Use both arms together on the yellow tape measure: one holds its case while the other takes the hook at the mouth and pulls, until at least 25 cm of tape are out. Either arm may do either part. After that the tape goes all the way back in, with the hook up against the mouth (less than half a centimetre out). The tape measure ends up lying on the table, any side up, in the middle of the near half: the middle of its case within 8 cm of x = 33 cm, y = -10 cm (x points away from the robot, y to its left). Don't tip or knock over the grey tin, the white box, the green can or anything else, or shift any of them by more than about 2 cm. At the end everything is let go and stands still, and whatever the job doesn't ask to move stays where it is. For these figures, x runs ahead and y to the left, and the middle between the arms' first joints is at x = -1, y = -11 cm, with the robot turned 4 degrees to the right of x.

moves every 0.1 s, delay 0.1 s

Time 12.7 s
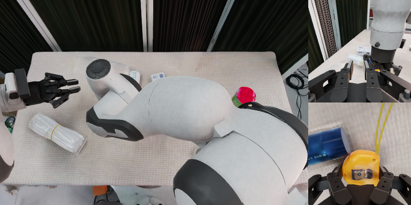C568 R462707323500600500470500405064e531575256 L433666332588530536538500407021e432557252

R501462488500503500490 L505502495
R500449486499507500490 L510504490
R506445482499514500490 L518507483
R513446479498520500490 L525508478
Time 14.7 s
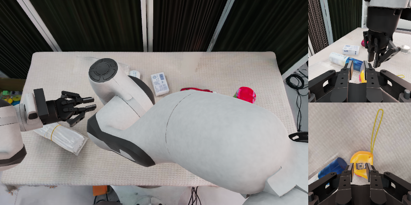C568 R472689313502600502435503424031e537559240 L447672317588532535537497407021e433552243

R490517502498507502540 L497501504
R490514503498506502536 L497501503
R491513503497506502525 L497501503
R490512504497506502514 L497501503
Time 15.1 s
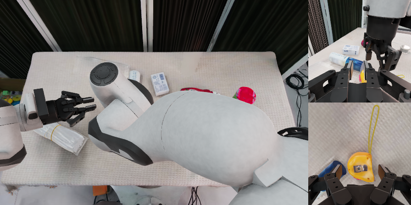C568 R471693312501600502430502429077e536561242 L447672317588532535537497407021e433552243

R490511504497506502500 L497501503
R489509505498505502500 L497501504
R489506505498504502500 L497501503
R489504505498502502500 L498501503
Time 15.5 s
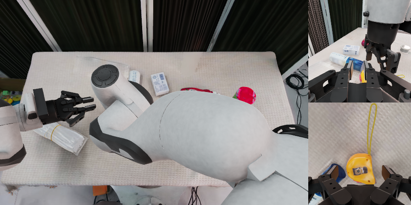C568 R471695312501600501427502432085e535562243 L447672318588532535538497407021e433552243

R490503505498502501500 L500501502
R491502506 L500502501
R491503506 L500502501
R491503506 L500502501
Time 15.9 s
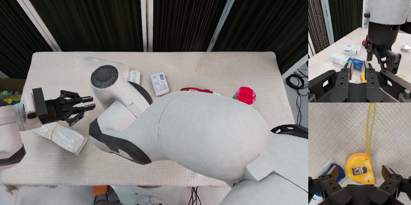C568 R471695312501600502426502433085e535562243 L447671318588532535538497408021e432552243

R491503505 L500502501
R491503505 L500502501
R492503505 L500502501
R492503505 L500502501
R492503505 L500503500
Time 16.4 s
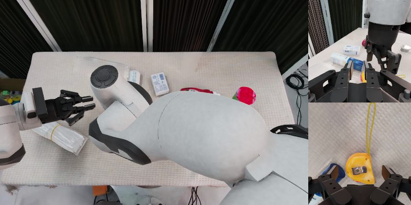C568 R471695312501600502426502433085e535562243 L447671318588531535537498407021e432552243

R492503505 L500503500
R492503505 L500504500
R492503504 L500503500
R494503503 L500502500
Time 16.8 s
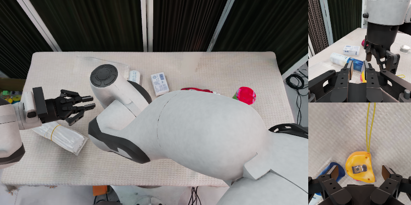C568 R470695313500600501425501433085e534562244 L447671318589531534537497407021e432552244

R497501501
hold
R501498499
R502498498
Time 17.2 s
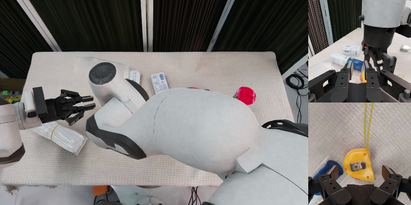C568 R468696314500600500425500434085e533564245 L447671318589531534537497407021e432552244

R502497498
R502498498
R502497498
R502497498
R502497498
R502497499
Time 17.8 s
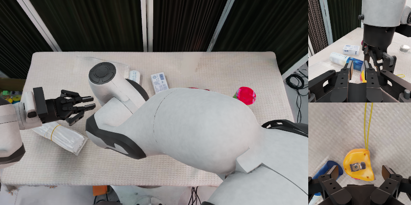C568 R468697313500600500425500434085e533564245 L447672318589531534537497407021e433553244

R502497499
R504502497500498500500
R505508495500497501500
R506513495500497501500
R506517494500496501500
R505515496501497501500
R504514497501497501500
R503512498501497501500
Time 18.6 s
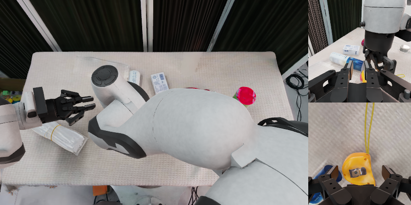C568 R469700312500600498425499434085e533565247 L447672318589531534537497407021e433553244

R502511499502497501500
R502508500502497501500
R502508500502497501500
R502509500502497501500
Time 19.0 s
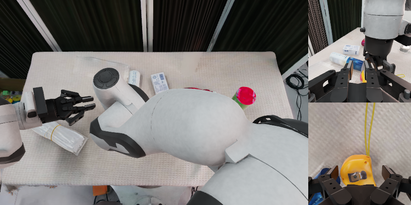C568 R469703312500600498425499434085e532567248 L447672318589531534537497407021e433553244

R502510500502497501500
R502509501502497501500
R502506501502497501500
R502503501502497501500
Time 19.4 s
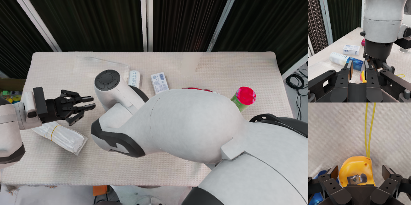C568 R469706312500600498425498434085e532568249 L447672318589531534537497407021e433553244

R501501501502497501500
R501500501502497501500
R501500501502497501500
R501500502502497501500
R501500501502497501500
R502500501502498500500
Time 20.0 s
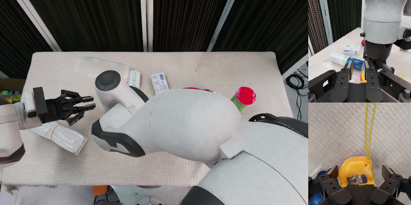C568 R469706312500600498425498434085e531568249 L447672318589531534537497407021e433553244

R502501500
R502501500
R502501500
R502501500
R503500501
R503501500
R503501500
R503500500
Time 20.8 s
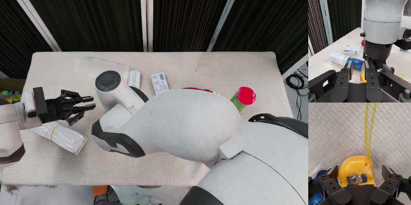C568 R469706312499600498425498433085e531568249 L447672318589531534537497407021e433553244

R503500500
R503500500
R503501500501498500494
R502503500501498500494
R502503500501498500460
R502502500501499500460
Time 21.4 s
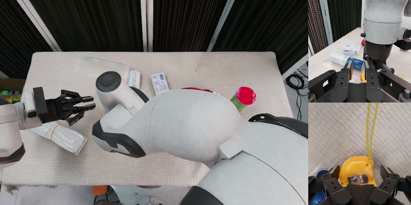C568 R469706312499600499426499433078e531568249 L447672318589531534537497407021e433553244

R502502500501499500460
R502501499501499499460
R502501499501499499460
R502501499501499499460
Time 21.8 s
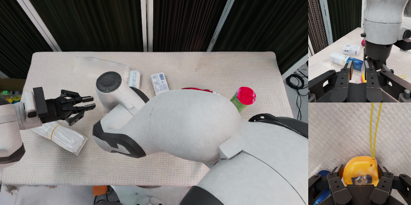C568 R469707312499600499426499433064e531568249 L447672318589531534537497407021e433553244

R502501499
R502501499
R502501499
R502501499
R502501499
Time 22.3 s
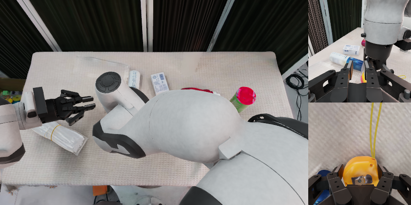C568 R469707312499600500426499432064e531568249 L447672318589531534537497407021e433553244

R502501499
R502501499
R502501499
R502501499
R502501499
R502501499
R502501499
R502501499
R502501499
R502501499
R502501499
R502501499
R502490497
R502480496
R504465494500503500490
R505451492500506500490
R506452490499507500490
R516450485499513500490 L506502495500499500500
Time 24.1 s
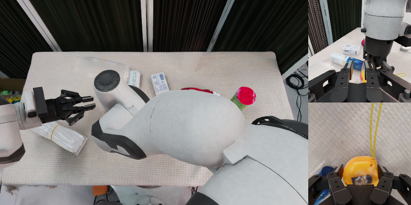C568 R470702313500600501426501432064e532566247 L447672318589531534537497407021e433553244

R525453480498518501490 L511504491
R527460479498518501490 L513505489501498500500
R537468478498520500490 L518506486501497501500
R545475478498521500490 L522507484502495501500
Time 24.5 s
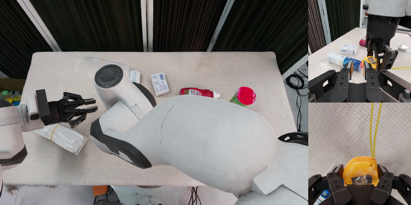C568 R474692311500600502419501442064e536559240 L449673316589531533536496407021e433553244

R543480480497520501490 L522506484502495501500
R545483480498521501490 L529508483502495501500
R546483481499522502490 L534510483502495501500
R540484482499520502490 L533511485502495502500
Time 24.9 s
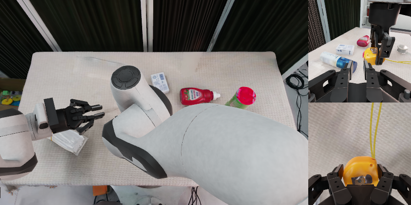C568 R486689307502600500410501456064e540554233 L456676311588531536539497408021e434551242

R527485485500515502490 L533512488502496502500
R514486489500510502490 L529511493502496502500
R504487492500507503490 L524510497501496502500
R499488493500506503490 L520509499501496502500
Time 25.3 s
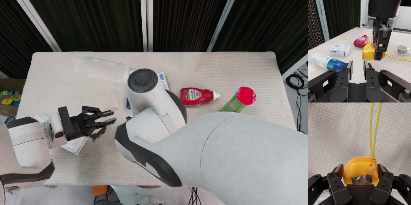C568 R495688304502600500406502466064e544551229 L465679307587530539541498409021e436551240

R499489494500505503490 L513507500501497502500
R499490495500505502490 L510507501
R499490494500505502490 L508508502
R499489495500504502490 L509509503
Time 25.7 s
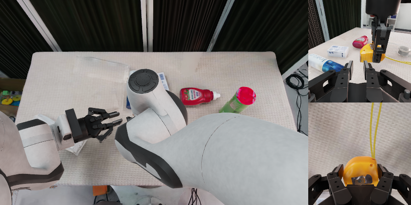C568 R495688304502600500406502467064e544551229 L470680307586530541543499410021e438551241

R499489495500504502490 L510510503
R499489495500504502490 L510512502
R499489495500504502490 L510513502
R499489495500504502490 L507514502
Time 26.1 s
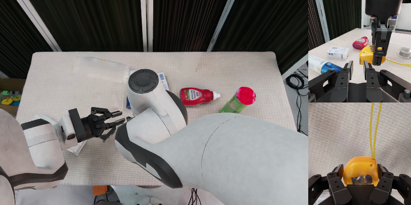C568 R495688304502600500406502467064e544551229 L472680307586529541543499410021e439551241

R499489495500504502490 L505513501
R499490494500504502490 L502513501
R500492495499503502490 L501513501
R501496496 L501512502
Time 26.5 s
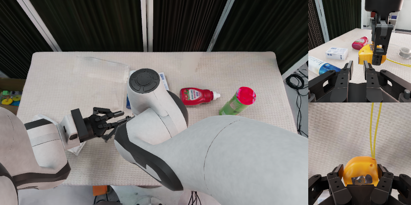C568 R494686303500600500405500470064e544550227 L474680307586529541543499410021e439551241

R502499498 L501512502
R502501499e497500498 L501512502
Re497500498 L501512501
L501512501
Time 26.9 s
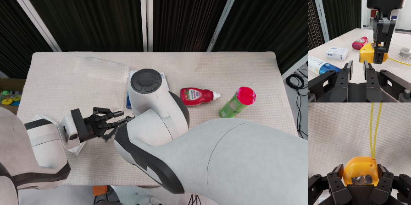C568 R495685303499600500404499472064e545550226 L474681307586529542544500410021e439551241

L501511501
L500509501
L500508502
L500507502
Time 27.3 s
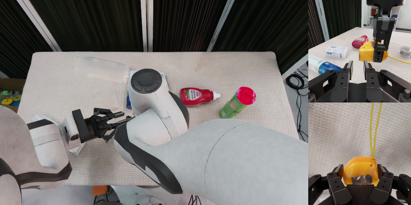C568 R495685303499600500404499473064e544550226 L474682307586530542544500410021e440551242

L500507502
L500507502
L500507502
L500507502
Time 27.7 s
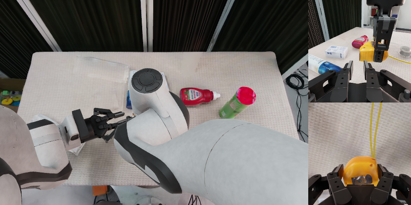C568 R495686303499600500404499471064e544550226 L474682307586530542544500410021e440552242

L500506502
L499504502
L499502503
L498500503
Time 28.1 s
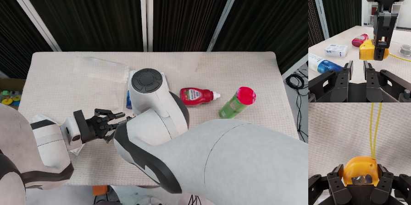C568 R495686302499600499404499471064e544550226 L474684307585531542544500410021e441552242

L498499503
L498499503
L498499503
L498499502
L498499502
L498499502
L498499502
L498499502
L504499504
L508499506500498500500
L509499505
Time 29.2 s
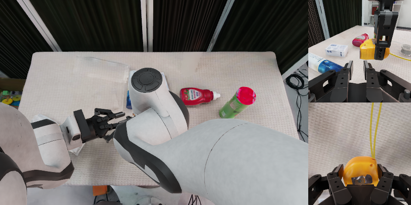C568 R495685303499600499404499471064e544550226 L474684308585531542544500410021e441552243

L511499504
L510499503
L510499504
L509499503
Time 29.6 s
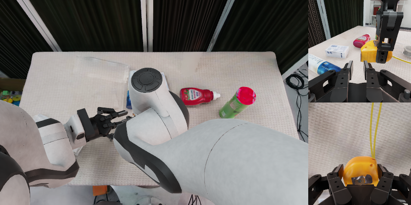C568 R495685303499600499404499471064e544550226 L477684309585531544546500411021e442552243

L509499503
L510499504
L510500503
L508500502
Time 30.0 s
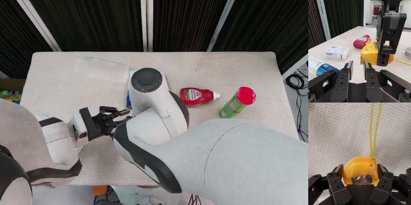C568 R495685303499600499404499471064e544550226 L479683310584531544546500411021e442552243

L506500501
L503500501
L503500501
L503500501
L503500501
L503500501
L503500501
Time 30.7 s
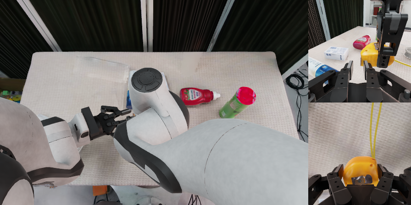C568 R495685303499600499404499471064e544550226 L480683311584531544546501411021e443552243

L502500500
R498500499
R497500499
R497500499
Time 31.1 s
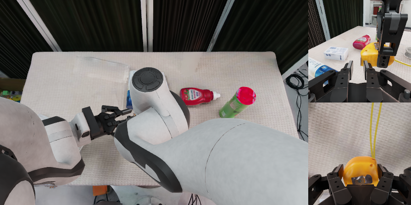C568 R495685303499600499404499471064e544550226 L480683311584531543546501411021e443552243

R497500499
R497500499 L502500500
R497500499 L503500500
R497500499 L503500500499500500478
R497500499 L503499500499500500478
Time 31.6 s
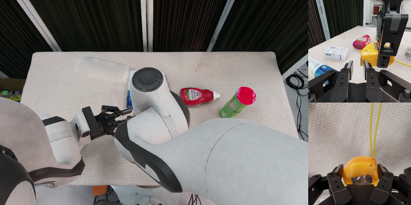C568 R495685303499600499404499471064e544550226 L480684311584531543546500411021e443552243

R497500499 L503499500499500500480
R498501498 L501497502500500500495
R498500498 L502497502
R498500498 L502497502
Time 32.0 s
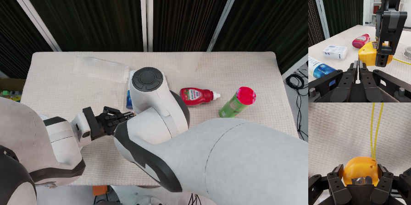C568 R495685303499600499404499471064e544550226 L480684310584533543546499411002e443552243

R498500498 L502497502
R498500498 L502497502
R498500498 L502497502
R498500498 L502497502
R498500498 L502496502
R498500499 L497497506
R498500499 L493497511
L488497519
L484496526
L481496534
L478496539500501499497
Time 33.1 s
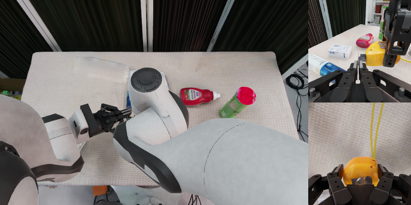C568 R494685303499600499404499471064e544550226 L478684314583533545547500412002e443553244

L475496544
R502501500 L473496545
R503501500 L478496536501502498497
R503501499 L477496536501502497497
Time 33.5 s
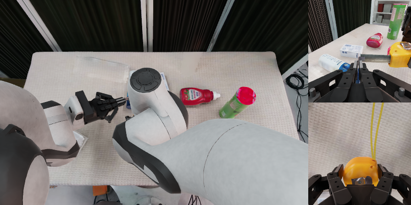C568 R494685303499600500404499470064e544550226 L472684326582534545548500412002e444556249

R503501499 L475496537501501497497
R503501499 L474495537500501497497
R503501500 L471495540
R504501500 L470494542
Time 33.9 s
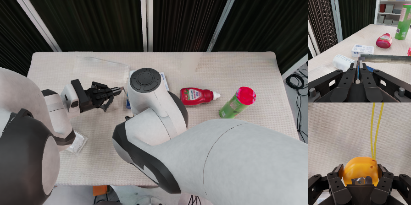C568 R494685303499600500405499470064e544550226 L467684337582534546549500413002e444560254

R504501500 L468494544
R504501500 L474494532
R504501500 L473494532
R505501500 L471494533500501498497
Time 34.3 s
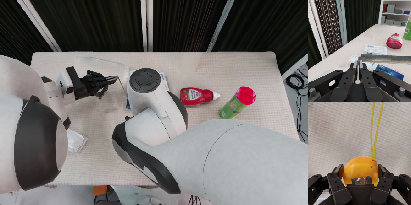C568 R493685303499600500405499470064e544550226 L461684349582534546549500413002e444565260

R505501500 L469493536
R505501500 L472493529
R505501500 L472494526
R505501500 L474494522
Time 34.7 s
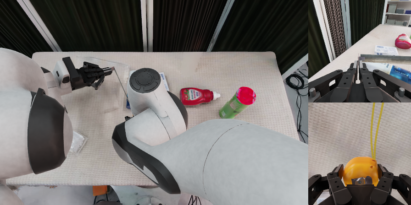C568 R493685303499600500405499470064e544550226 L457684358582534547549501413002e443569265

R505501500 L475494519
R505501500 L476494517500500498497
R504501500 L477493514
R504501500 L478493511
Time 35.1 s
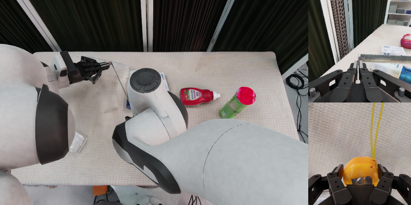C568 R494685303499600499404499470064e544550226 L454684365582534547549501413002e443572268

R502500500 L479492510
L479492509
L480492509
L480492508
